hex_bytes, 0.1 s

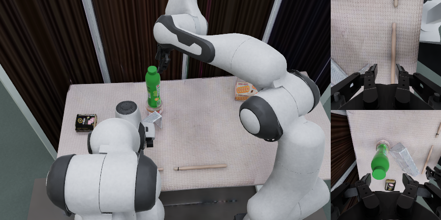R -24 874 853, -27 96 -3, 11 0 -99, 68. L -123 1111 567, 1 100 -1, 8 -1 -100, 40. Camera 1229, 0 81 58, 100 0 0

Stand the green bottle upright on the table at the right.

7F97FC8048077FF80C33A80080080080080080087F
